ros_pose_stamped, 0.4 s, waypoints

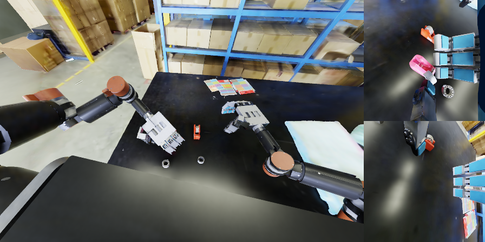R 573 -152 121, 5 18 -98, -98 19 -1, 99, tips -100 -46 146, -136 -163 144, -108 -182 141, -80 -198 138. L 401 170 90, 42 1 -91, -9 -99 -5, 7, tips -99 72 131, -86 94 120, -54 98 107, -28 111 96. Base. Head 12 52. Camera 129 13 650, 61 14 -78, 21 -98 -1
right_pose: {position: {x: 0.5730, y: -0.1518, z: 0.1208}, orientation: {x: -0.633, y: 0.769, z: 0.053, w: 0.076}}
right_gripper: {position: 0.0987}
right_thumb: {thumb_x: -0.1001, thumb_y: -0.0463, thumb_z: 0.1458}
right_index: {index_x: -0.1355, index_y: -0.1629, index_z: 0.1437}
right_middle: {middle_x: -0.1085, middle_y: -0.1816, middle_z: 0.1408}
right_ring: {ring_x: -0.0800, ring_y: -0.1981, ring_z: 0.1384}
left_pose: {position: {x: 0.4008, y: 0.1697, z: 0.0895}, orientation: {x: -0.976, y: 0.049, z: -0.214, w: 0.014}}
left_gripper: {position: 0.0066}
left_thumb: {thumb_x: -0.0986, thumb_y: 0.0718, thumb_z: 0.1312}
left_index: {index_x: -0.0859, index_y: 0.0939, index_z: 0.1204}
left_middle: {middle_x: -0.0541, middle_y: 0.0982, middle_z: 0.1067}
left_ring: {ring_x: -0.0278, ring_y: 0.1106, ring_z: 0.0962}
base: {forward: 0.0000, left: 0.0000, turn_left: 0.000}
head: {pan: 0.202, tilt: 0.901}

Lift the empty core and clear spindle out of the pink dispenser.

right_pose: {position: {x: 0.5730, y: -0.1520, z: 0.1208}, orientation: {x: -0.633, y: 0.769, z: 0.053, w: 0.076}}
right_gripper: {position: 0.1011}
right_thumb: {thumb_x: -0.1000, thumb_y: -0.0465, thumb_z: 0.1457}
right_index: {index_x: -0.1354, index_y: -0.1628, index_z: 0.1437}
right_middle: {middle_x: -0.1083, middle_y: -0.1814, middle_z: 0.1409}
right_ring: {ring_x: -0.0799, ring_y: -0.1979, ring_z: 0.1385}
left_pose: {position: {x: 0.3460, y: 0.1886, z: 0.0870}, orientation: {x: -0.946, y: 0.233, z: -0.224, w: -0.037}}
left_gripper: {position: 0.0058}
left_thumb: {thumb_x: -0.0985, thumb_y: 0.0716, thumb_z: 0.1312}
left_index: {index_x: -0.0858, index_y: 0.0937, index_z: 0.1202}
left_middle: {middle_x: -0.0541, middle_y: 0.0980, middle_z: 0.1065}
left_ring: {ring_x: -0.0278, ring_y: 0.1105, ring_z: 0.0961}
head: {pan: 0.199, tilt: 0.899}
